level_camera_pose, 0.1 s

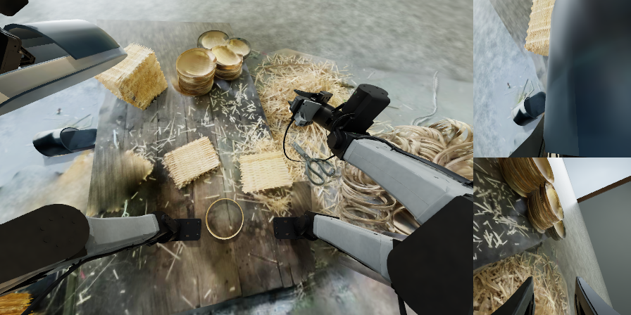R 195 348 349, -57 21 80, 24 -88 41, 34. L -389 167 264, -28 72 63, 82 53 -24, 8. Camera 631, 1 93 36, 100 -1 0
R549587337443521580524412541034 L403542316472572563582553476008

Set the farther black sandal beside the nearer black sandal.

R549587337443521580524412541035 L375557320448577538584553508000
